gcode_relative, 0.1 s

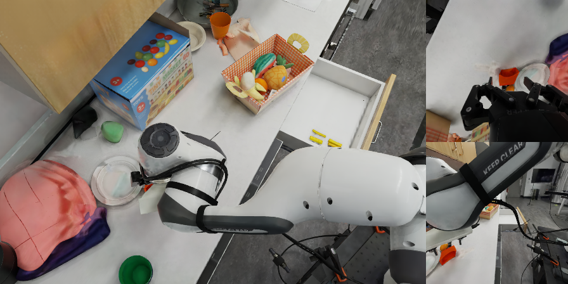R 665 364 76, 19 4 -98, 44 89 12, 88. Camera 348 439 906, 34 -29 -89, -65 -76 0

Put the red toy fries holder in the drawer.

G91 G1 X0.6 Y2.6 Z-0.1 A0.0 B0.0 C-0.2 S88.2
